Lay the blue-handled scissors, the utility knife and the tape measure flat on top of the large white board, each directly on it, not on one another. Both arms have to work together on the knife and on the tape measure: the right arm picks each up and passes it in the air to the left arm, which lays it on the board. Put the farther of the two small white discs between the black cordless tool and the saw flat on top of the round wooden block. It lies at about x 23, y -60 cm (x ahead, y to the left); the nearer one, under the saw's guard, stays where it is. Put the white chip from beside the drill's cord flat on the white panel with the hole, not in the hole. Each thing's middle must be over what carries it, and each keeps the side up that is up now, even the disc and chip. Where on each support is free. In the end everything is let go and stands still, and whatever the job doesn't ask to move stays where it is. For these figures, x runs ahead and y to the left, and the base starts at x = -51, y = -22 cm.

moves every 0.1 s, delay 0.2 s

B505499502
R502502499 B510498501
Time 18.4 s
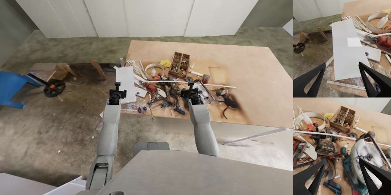C563 R590683362511563577599484499089e580650212 L438684361490564576599516500089e450650211 E500564

R502502499 B514497500
R502502499 B518496500
R502502499 B519495500
R502502499 B519495500
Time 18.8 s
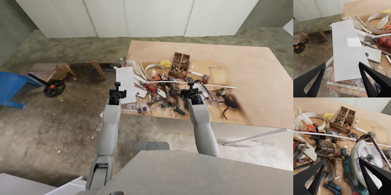C563 R590683362511563577599484499089e580650212 L438684362490564576599516500089e450650212 E500564

B519494500
B519494500
B519494500
B520495500
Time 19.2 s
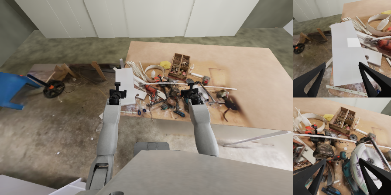C563 R586681363511563577599484499089e575648213 L435682363490564576599516499089e446648213 E500564

B520495500
B520495500
B519495500
B519495500
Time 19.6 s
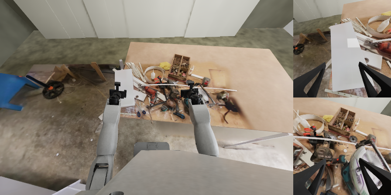C564 R590681359510563577599484500089e580648208 L438683358490564576599516500089e451648208 E500564

B519495500
B519495500
B519494500
B520494500
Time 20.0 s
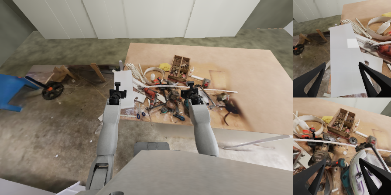C563 R587680360511563577599484499089e576647209 L435681359490564576599516500089e446647209 E500564

B520494500
B520495500
B520495500
B519495500
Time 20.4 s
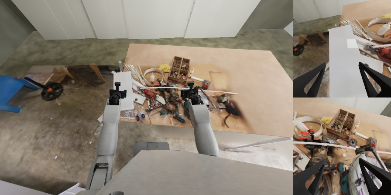C564 R587679358510563577599484500089e578646208 L435680356489564576599516500089e448646206 E500564

B519495500
B519495500
B519494500
B519494500
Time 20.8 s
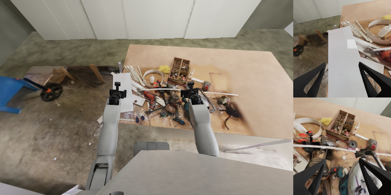C564 R588684357510563577599484499089e577651207 L436685357490564576599516500089e448651207 E500564

B519494500
B519495500
B520495500
B520495500
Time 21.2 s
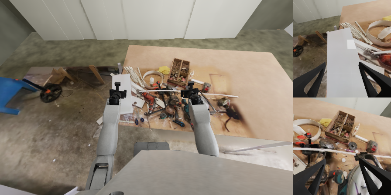C564 R590685357511563577599484499089e578652207 L438686358490564576599516499089e449651208 E500564

B520495500
B519495500
B519494500
B519494500
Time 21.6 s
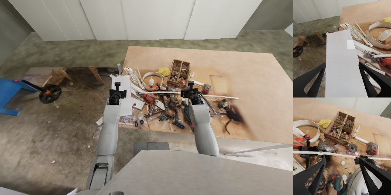C564 R585683360511563577599484499089e574650210 L434684360490564576599516499089e445649210 E500564

B514495500
B510497500
B505498500
hold
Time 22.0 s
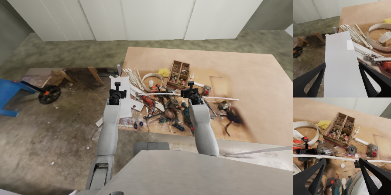C564 R588682361511563577599484499089e578650210 L437684360490564576599516500089e449649210 E500564

hold
hold
R498499497496501501460 L505504491500504499488
R497498494493501502460 L509508482499507499488
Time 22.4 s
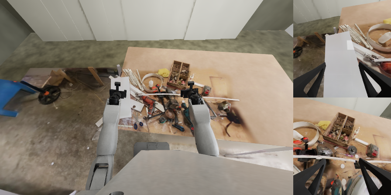C564 R588682360511563577599484499089e578650210 L437684360490564576599516500089e448649209 E500564

R496503494489502503460 L515516465499513499494
R496506497487503503460 L518522453498517498500
R496511499489503504462 L521528442497521498500
R497507501491502503478 L509519462498512500500
